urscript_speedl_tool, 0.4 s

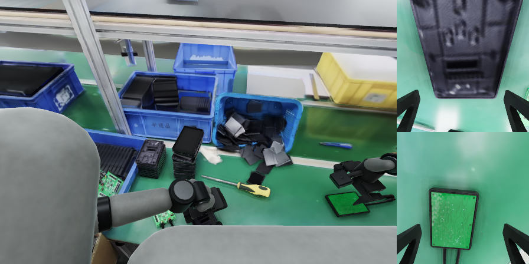R 497 606 320, -9 100 -3, -22 1 98, 89. L 15 656 275, -5 99 15, -93 1 -37, 89. Base. Camera 694, 0 71 70, 100 0 0

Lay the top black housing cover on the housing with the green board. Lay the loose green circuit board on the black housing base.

speedl(in_tool([0.119, 0.051, -0.057, 0.06, -0.10, -0.21]), a=5) # right
rq_move(0) # right
speedl(in_tool([-0.007, 0.001, -0.039, 0.00, 0.00, 0.01]), a=5) # left
rq_move(1) # left
set_base([0.000, 0.000, 0.000])
